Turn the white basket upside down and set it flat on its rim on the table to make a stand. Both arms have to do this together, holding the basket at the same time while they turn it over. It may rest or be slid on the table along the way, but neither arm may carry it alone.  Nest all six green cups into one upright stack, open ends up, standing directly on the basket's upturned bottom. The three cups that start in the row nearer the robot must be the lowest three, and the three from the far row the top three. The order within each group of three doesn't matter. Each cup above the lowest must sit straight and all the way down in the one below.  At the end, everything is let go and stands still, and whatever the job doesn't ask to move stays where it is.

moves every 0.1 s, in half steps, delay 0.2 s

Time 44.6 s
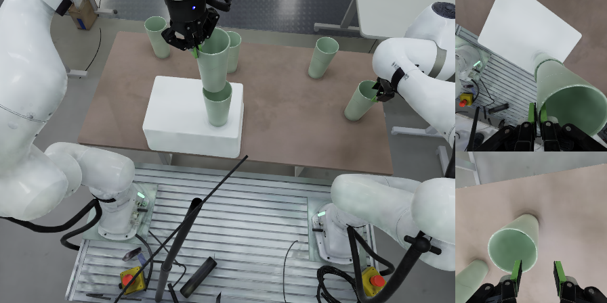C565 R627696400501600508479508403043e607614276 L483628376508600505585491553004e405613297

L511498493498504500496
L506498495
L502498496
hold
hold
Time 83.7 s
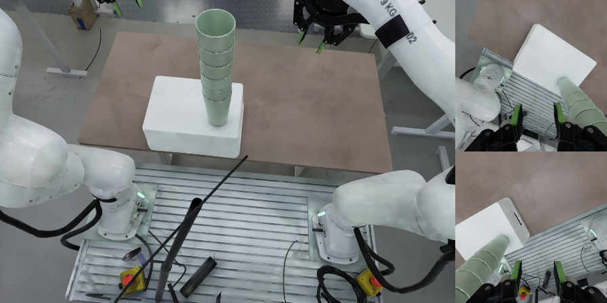C565 R550626382493600504585508447043e608610287 L443613395507600503586493551042e403610305

L490506503
L496502500
hold
hold
hold
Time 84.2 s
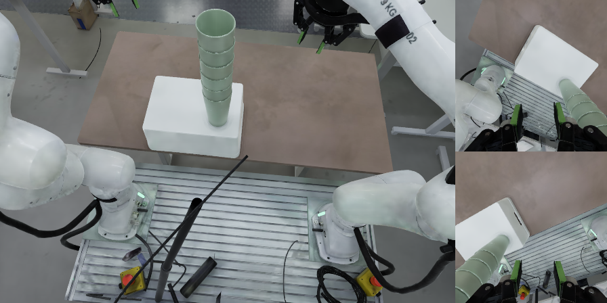C565 R550626382493600504585508447043e608610287 L441614395507600503586493551042e402611304

hold
hold
hold
hold
hold
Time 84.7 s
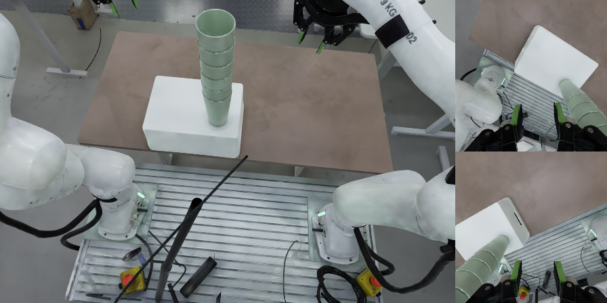C565 R550626382493600504585508447043e608610287 L441614395506600503586493551042e402611304

hold
hold
hold
hold
hold
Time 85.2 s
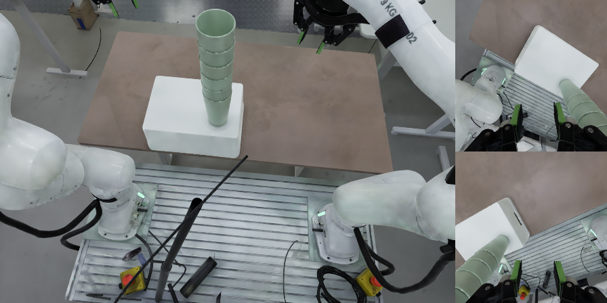C565 R550626382493600504585508447043e608610287 L441614395506600503586493551042e402611304

done
